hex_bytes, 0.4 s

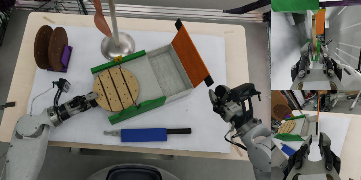R 261 743 237, -46 30 83, 88 24 40, 21. L -143 819 241, 88 0 47, 0 -100 -1, 25. Camera 906, 0 95 31, 100 0 0

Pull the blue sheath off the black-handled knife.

800800800800800800D297A28006968167E0841CBC
